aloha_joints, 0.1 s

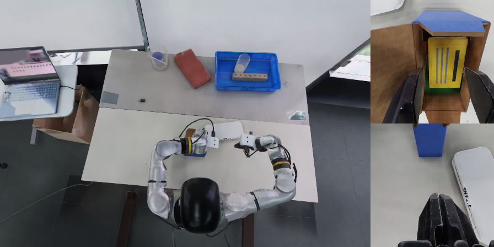R joints -73 -89 87 13 58 -15 71, 262 -193 137, 3 67 -75, 100 -6 -1, 0. L joints -102 18 -84 8 -42 76 -54, 263 -13 100, 0 1 -100, -100 4 0, 40. Camera 43 50 1084, 32 0 -95, 3 -100 1
[-1.786, 0.310, -1.467, 0.140, -0.729, 1.334, -0.934, 0.49, -1.272, -1.545, 1.524, 0.224, 1.012, -0.262, 1.242, 0.00]

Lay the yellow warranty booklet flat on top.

[-1.809, 0.319, -1.467, 0.130, -0.737, 1.338, -0.955, 0.51, -1.272, -1.545, 1.524, 0.224, 1.012, -0.262, 1.242, 0.00]
